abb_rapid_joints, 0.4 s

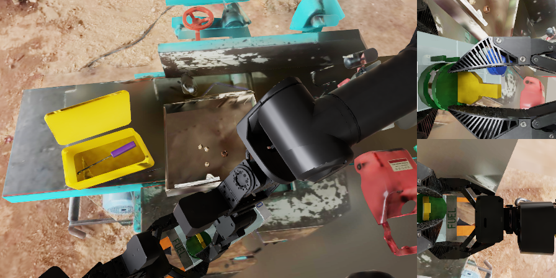R joints 80 -133 -74 -134 -78 47 6, 287 2 107, -2 51 -86, 100 4 0, 33. L joints -49 59 -86 -118 40 9 -22, 306 -25 32, 3 -87 -50, -100 -3 -1, 86. Camera 173 34 757, 42 -23 -88, -48 -88 0
T_ROB_R: MoveAbsJ [79.9,-133.3,-74.0,-134.5,-78.3,47.0,6.1], vmax, fine, tool0;
T_ROB_R: g_MoveTo 33.2;
T_ROB_L: MoveAbsJ [-49.3,58.9,-86.2,-117.8,39.6,8.9,-22.1], vmax, fine, tool0;
T_ROB_L: g_MoveTo 86.0;

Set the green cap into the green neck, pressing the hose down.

T_ROB_R: MoveAbsJ [79.9,-133.2,-73.8,-134.5,-78.2,47.0,6.2], vmax, fine, tool0;
T_ROB_R: g_MoveTo 0.0;
T_ROB_L: g_MoveTo 45.4;
